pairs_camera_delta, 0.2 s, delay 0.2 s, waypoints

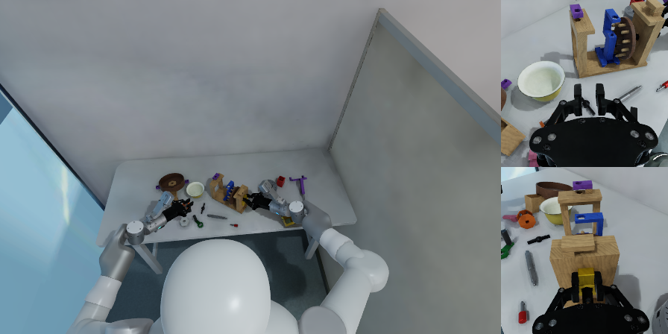R -14 146 1221, -82 -17 55, 51 -66 56, 19. L -274 159 1164, 64 -37 68, 74 52 -42, 15. Camera 1142, 1 -63 -78

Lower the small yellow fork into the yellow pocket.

R: position x=+0 y=+2 z=+1 rotation rx=-0.3 ry=+0.3 rz=-0.3 grip=+8 | L: position x=+1 y=+1 z=+0 rotation rx=+0.3 ry=-0.3 rz=-0.4 grip=-1
